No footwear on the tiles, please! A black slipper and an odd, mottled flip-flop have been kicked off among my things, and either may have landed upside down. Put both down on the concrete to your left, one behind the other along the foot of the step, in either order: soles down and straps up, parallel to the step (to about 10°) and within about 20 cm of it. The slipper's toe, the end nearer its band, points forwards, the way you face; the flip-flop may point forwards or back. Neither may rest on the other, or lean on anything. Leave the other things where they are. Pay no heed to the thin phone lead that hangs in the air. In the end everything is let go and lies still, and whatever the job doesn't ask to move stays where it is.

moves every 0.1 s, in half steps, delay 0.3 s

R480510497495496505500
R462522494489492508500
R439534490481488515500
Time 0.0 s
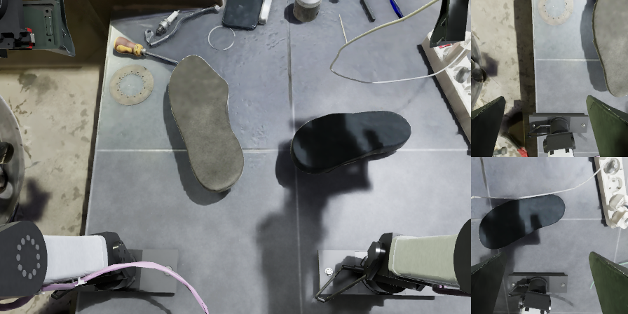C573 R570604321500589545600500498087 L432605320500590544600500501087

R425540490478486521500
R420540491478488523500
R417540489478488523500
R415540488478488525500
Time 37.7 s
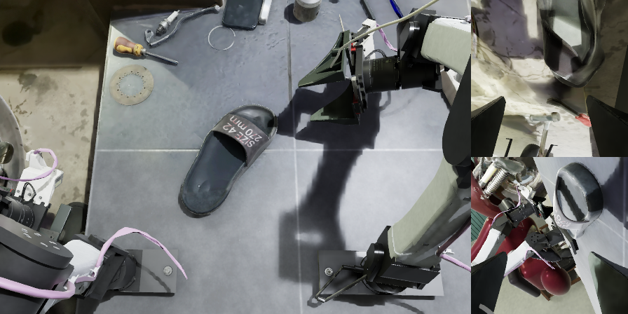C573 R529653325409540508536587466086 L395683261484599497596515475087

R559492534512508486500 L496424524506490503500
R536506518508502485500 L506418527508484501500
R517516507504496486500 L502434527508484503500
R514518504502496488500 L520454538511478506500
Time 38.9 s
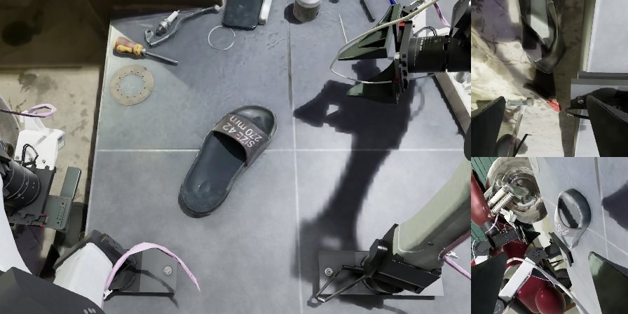C573 R544648333413545522538588471086 L412661271487599498599513491087

L571476550510468500500
L550480539510472500500
L552480539510470500500
L562480540508474499500
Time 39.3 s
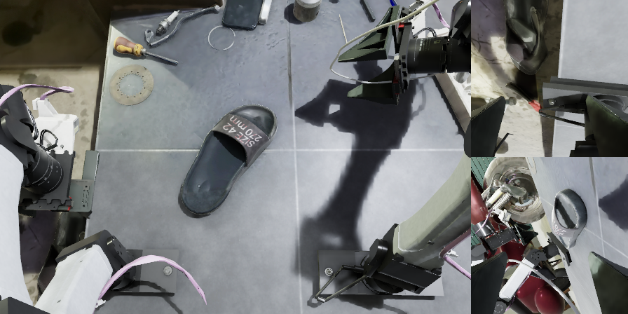C573 R544649333413545522538587470086 L421660276486599499599514501087

L575478549508474499500
L554484539506474499500
L555484537506472501500
L565482539506474501500
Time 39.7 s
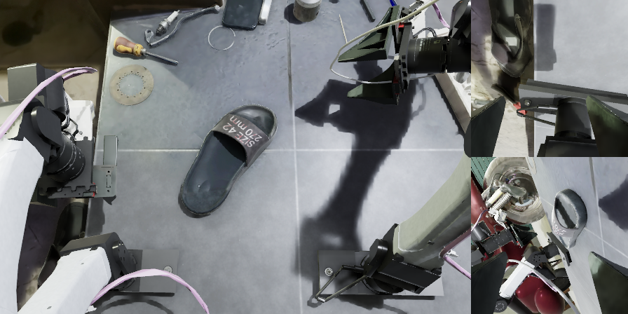C573 R544649333413545522538587470086 L431657281487599502599513508087

L579480547508474501500
L557486536506476501500
L557488536508472501500
L565486539508472503500
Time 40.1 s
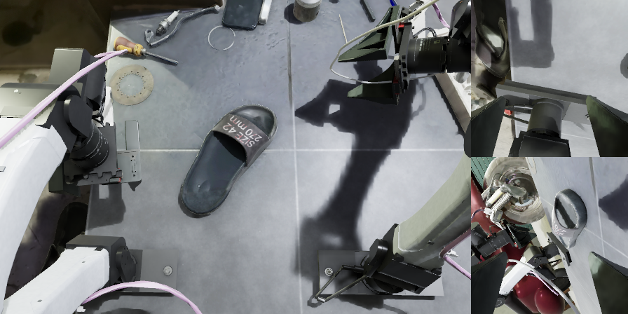C573 R544649333413545522538587470086 L441656285487599503598513515087

L579484547510470502500
L557488538508474501500
L559492538510472502500
L568494543512470504500
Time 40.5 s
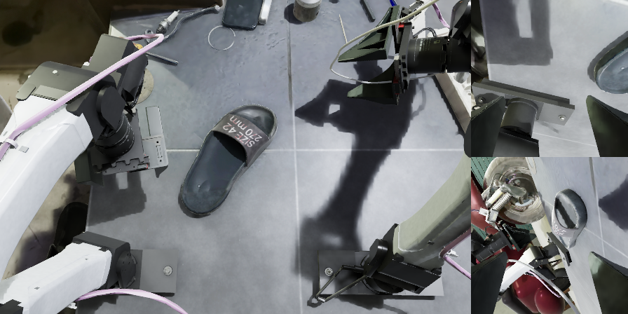C573 R544649333413545522538587470086 L451654290486599505597512523087

L581496550514468502500
L559496538510472502500
L560500542512470502500
L569502552514468500500
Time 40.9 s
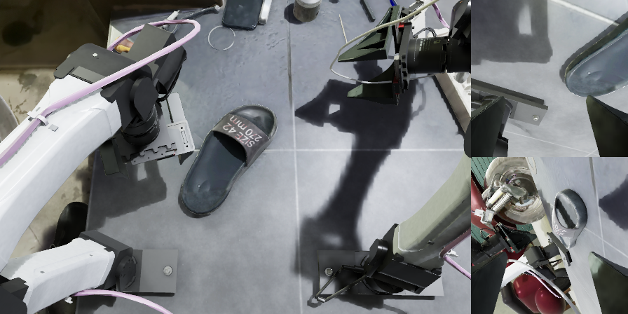C573 R544649333413545522538587470086 L461653294484599507594512533087

L582506558514466500500
L560504544512470500500
L562508544512470500500
L569512550514468498500
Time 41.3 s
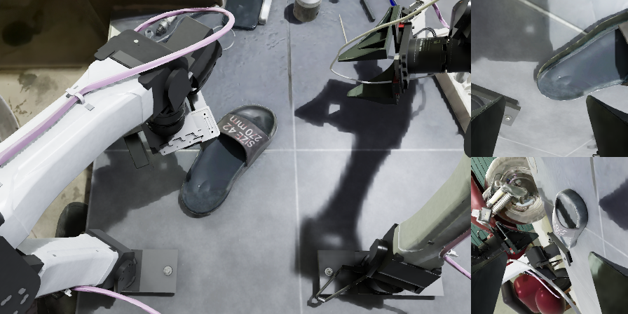C573 R544649333413545522538588470086 L471654299483598509589512544087

L578516555514466498500
L560514544510470500500
L552514541510472500500
L550514539511476498500
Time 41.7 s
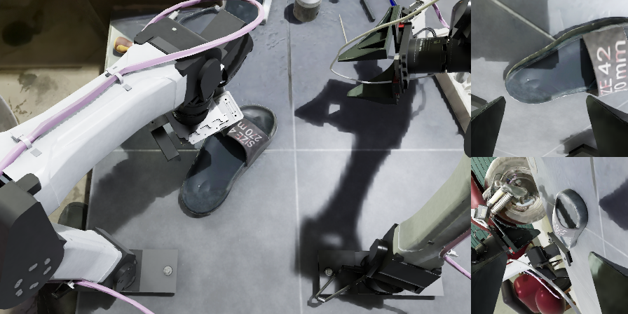C573 R544649333413545522538588470086 L480655305482598512583509555087

L549516536511480498500
L544514531508482499500
L538512528506484501500
L534510526506486501500
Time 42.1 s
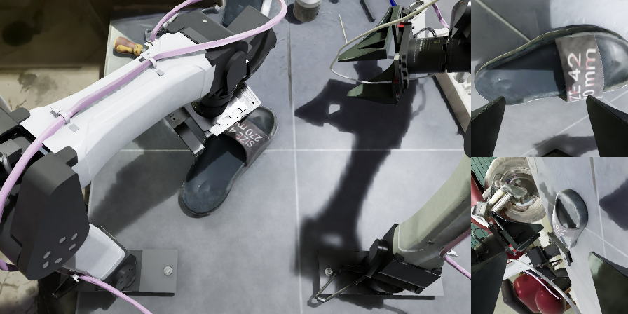C573 R544649333413545522538588470086 L487657310481597513576506565087

L531510523506488501500
L529510521506490501500
L529512521506490501500
L529512521506490501500
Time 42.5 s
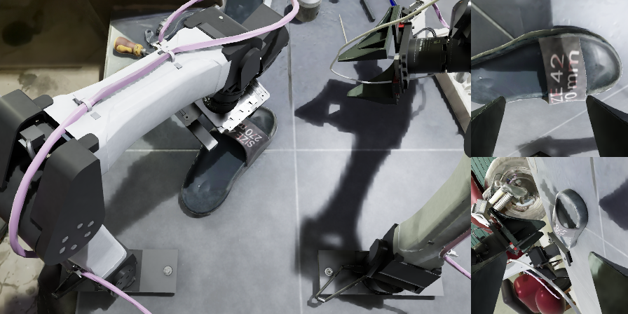C573 R544649333413545522538588470086 L491659312481597514571504570087

L525510518504492501500
L520508515504496501500
L518506513
L516506513
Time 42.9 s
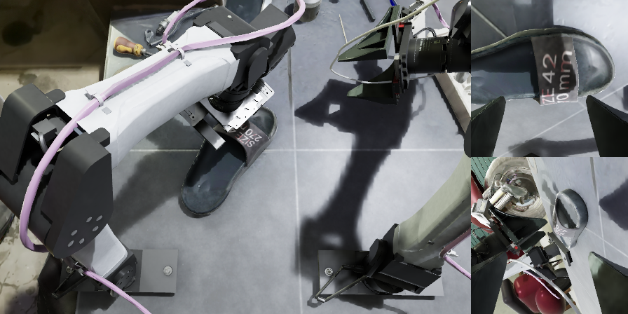C573 R544649333413545522538588470086 L493660314480597514568503573087

L516506513
L516506513
L511506508
L507504505
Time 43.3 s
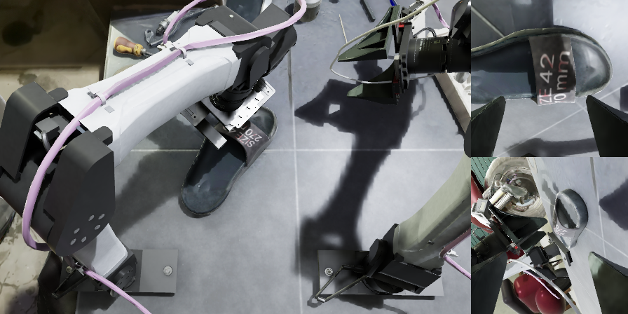C573 R544649333413545522538588470086 L494660314480597514568503574087

L503502505
hold
hold
hold
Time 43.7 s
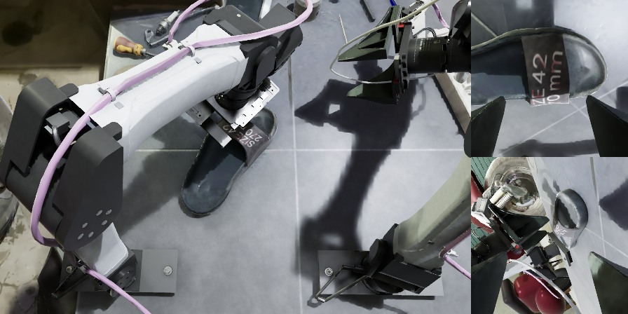C573 R544649333413545522538588470086 L496661315480597515567503574087

L509518497500498500500
L517536495500496500500
L512554490
L498566486495496503500
L483562481493498505500
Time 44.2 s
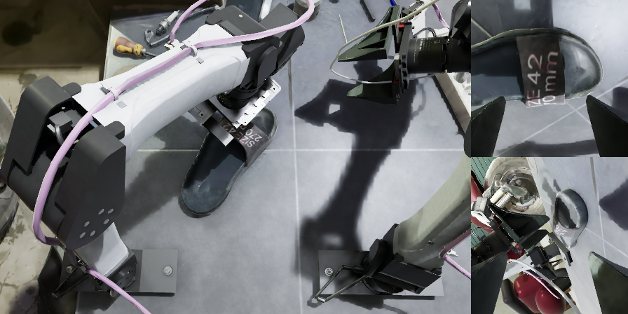C573 R544649333413545522538588470086 L497661316481597517567501574087

L479554478491498507500
L481536479493498507500
L483524481493500505500
L483518481493500505500
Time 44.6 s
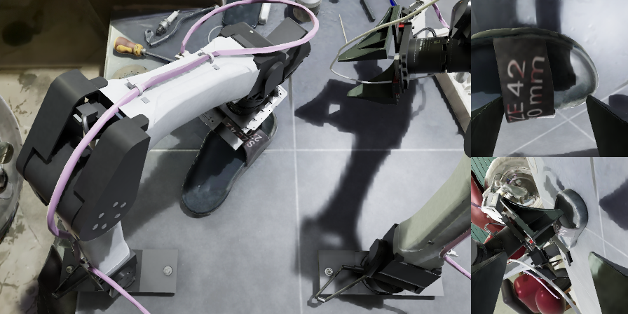C573 R544649333413545522538588470086 L500669317482597518566498575087

L483516481493500505500
L483516481493500505460
L483516481493500505460
L488512486495500503460
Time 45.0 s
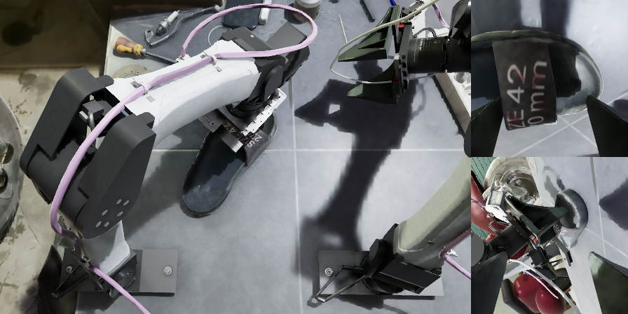C573 R544649333413545522538588470086 L500671317482597518566499575087

L493506493498500502460
L495506493498500502460
L495504493498500502460
L495504495498500502460
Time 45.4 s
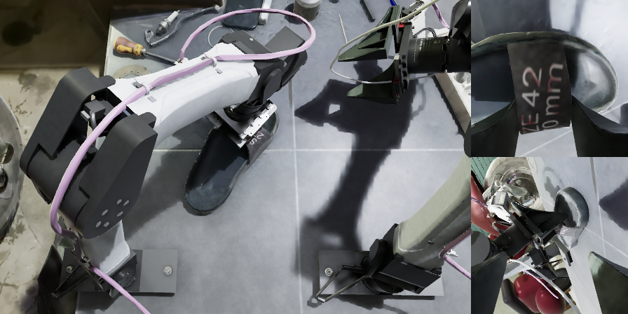C573 R544649333413545522538588470086 L499672316480597516566501575049

L495490495
L495474495
L498440498
L498406500
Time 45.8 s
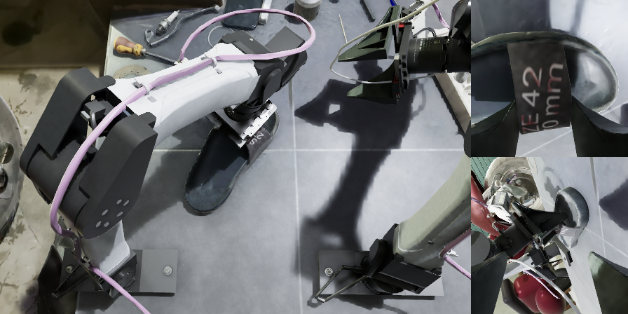C573 R544649333413545522538588470086 L499672316480597516566501575048

L512414512507500493490
L526430527514500486490
L519448521512500488490
L516456517510500489490
L516456517510500489490
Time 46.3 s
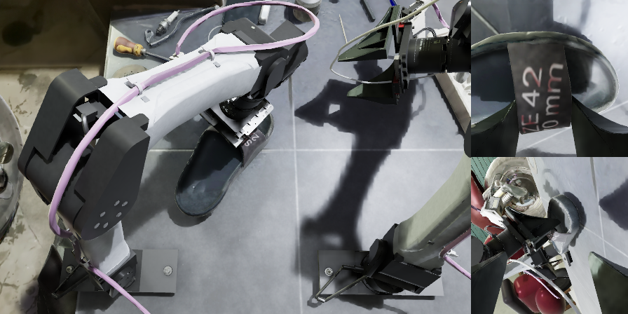C573 R544649333413545522538588470086 L496666313475596511565508575048

L516456517510500489490
L512462514509500491490
L507474507505500493490
L502490502
